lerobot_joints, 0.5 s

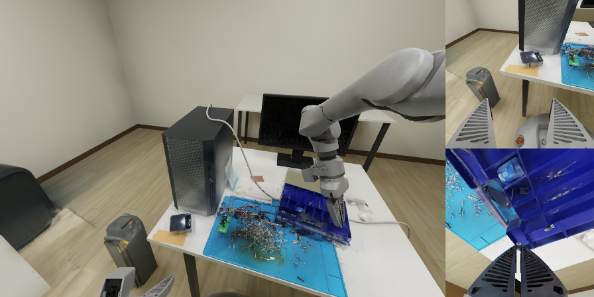R joints 37 -14 -162 -61 84 -64 54, 306 -385 102, -36 -26 -90, 61 -79 -2, 8. L joints 143 0 1 -158 1 35 1, 147 233 67, 76 2 -65, 2 -100 -1, 119. Base. Camera -115 24 641, 87 0 -50, 0 -100 0
{"right_j1.pos": 37.3, "right_j2.pos": -13.7, "right_j3.pos": -161.6, "right_j4.pos": -61.3, "right_j5.pos": 84.1, "right_j6.pos": -64.0, "right_j7.pos": 53.8, "right_grip.pos": 7, "left_j1.pos": 142.9, "left_j2.pos": -0.4, "left_j3.pos": 1.0, "left_j4.pos": -157.7, "left_j5.pos": 1.0, "left_j6.pos": 35.1, "left_j7.pos": 1.2, "left_grip.pos": 99, "forward.pos": 0.0, "left.pos": 0.0, "turn_left.pos": 0.0}

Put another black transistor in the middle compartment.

{"right_j1.pos": 35.9, "right_j2.pos": -16.1, "right_j3.pos": -159.6, "right_j4.pos": -59.2, "right_j5.pos": 74.1, "right_j6.pos": -60.7, "right_j7.pos": 59.3, "right_grip.pos": 3, "left_j1.pos": 142.9, "left_j2.pos": -0.4, "left_j3.pos": 1.0, "left_j4.pos": -157.7, "left_j5.pos": 1.0, "left_j6.pos": 35.1, "left_j7.pos": 1.2, "left_grip.pos": 99, "forward.pos": -0.1, "left.pos": -0.2, "turn_left.pos": 0.0}
